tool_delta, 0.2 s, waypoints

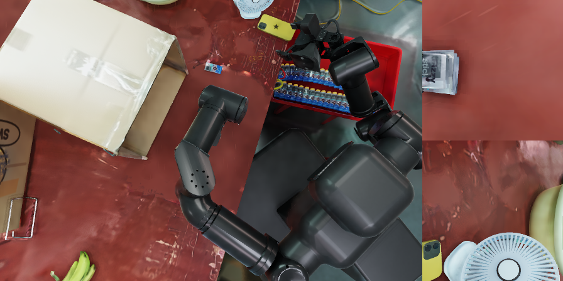R 256 1051 479, -70 59 41, 50 -2 87, 105. L 54 1134 228, 6 99 13, -92 0 38, 27. Camera 1181, 0 100 10, 100 0 0

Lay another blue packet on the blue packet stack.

L501501502500500500520
